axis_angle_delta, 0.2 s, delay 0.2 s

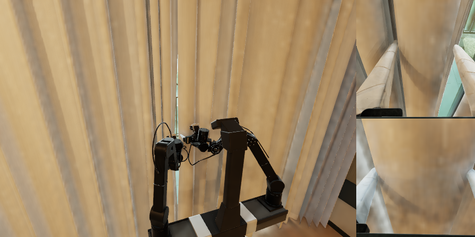R 366 56 454, 100 7 0, 7 -100 0, 96. L 398 185 399, 100 3 0, 3 -100 0, 60. Camera -566 427 929, 89 -29 -34, -30 -95 0

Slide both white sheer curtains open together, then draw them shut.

right position: -1.7 -0.3 0.1; rotation: -0.07 0.05 1.00 0.5; gripper: 9.8
left position: -2.5 -0.8 -0.1; rotation: 0.01 0.02 -1.00 2.9; gripper: 7.6
